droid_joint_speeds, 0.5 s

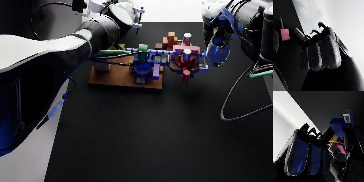R joints -16 -70 54 -81 -54 28, 480 -120 92, 12 47 -87, -99 16 -5, 20, tips 40 94 67, 43 48 72, 23 74 4, 38 72 -10, 49 71 -26. L joints 24 -114 138 115 9 -10, 671 116 13, 12 23 -96, 89 -45 0, 23, tips 34 -97 74, 34 -46 75, 17 -76 7, 31 -76 -4, 42 -80 -24. Camera 138 46 463, 56 0 -83, -4 -100 -3

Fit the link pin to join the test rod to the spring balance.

[0.00, 0.00, 0.00, 0.00, 0.00, 0.00, 1.00, 0.000, 0.000, 0.000, 0.000, 0.000, 0.000, 0.000, 0.000, 0.000, 0.000, 0.000, 0.000, 0.000, 0.000, 0.000, 0.01, -0.02, 0.03, 0.16, -0.01, -0.15, 1.00, 0.001, 0.010, -0.003, 0.000, -0.009, -0.003, 0.000, 0.000, 0.000, 0.000, 0.000, 0.000, 0.000, 0.000, 0.000]
